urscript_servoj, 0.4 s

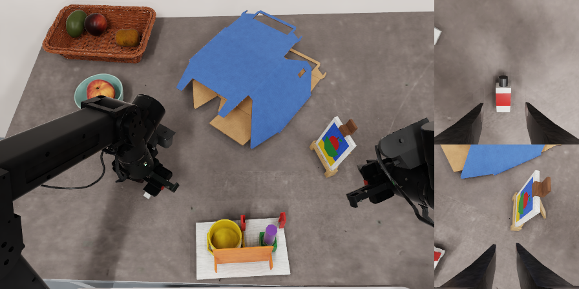R joints 18 51 50 -48 -4 -5, 248 -221 191, 59 25 -77, 39 -92 0, 17. L joints -22 104 68 -54 -1 11, 291 188 36, -1 1 -100, -55 -84 0, 37. Camera -1 1 710, 50 5 -87, 0 -100 -5
servoj([0.3057, 0.8917, 0.8715, -0.8358, -0.0647, -0.0854]) # right
rq_move(206) # right
servoj([-0.3902, 1.8068, 1.1917, -0.9426, -0.0126, 0.1946]) # left
rq_move(148) # left

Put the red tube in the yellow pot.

rq_move(205) # right
servoj([-0.3897, 1.8321, 1.1566, -0.8735, -0.0130, 0.1952]) # left
rq_move(150) # left
